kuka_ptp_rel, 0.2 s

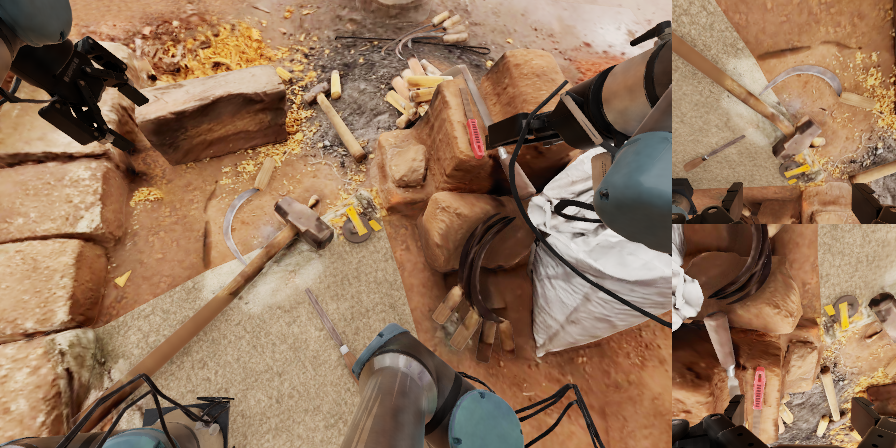R joints 45 -124 111 -98 -70 -43, 389 -325 491, 47 0 -88, -3 100 -2, 88. L joints 89 -91 90 -87 -118 94, 478 250 449, -3 -47 -88, 100 -7 0, 87. Camera 87 4 844, 45 -11 -89, -10 -99 7

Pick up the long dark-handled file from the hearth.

R: PTP_REL {A1 -2.57, A2 7.86, A3 2.16, A4 -7.21, A5 0.35, A6 -4.87}
